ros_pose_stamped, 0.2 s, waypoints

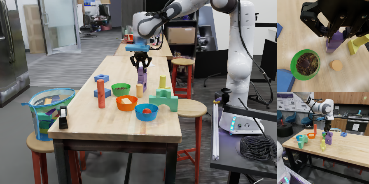R 534 -144 138, -3 1 -100, -100 9 3, 32. Camera 202 1276 569, 22 -91 -36, -97 -24 0
pose: {position: {x: 0.5344, y: -0.1441, z: 0.1380}, orientation: {x: 0.675, y: -0.738, z: -0.011, w: 0.008}}
gripper: {position: 0.0321}

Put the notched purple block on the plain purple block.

pose: {position: {x: 0.5340, y: -0.1441, z: 0.1337}, orientation: {x: 0.675, y: -0.738, z: -0.001, w: 0.000}}
gripper: {position: 0.0055}
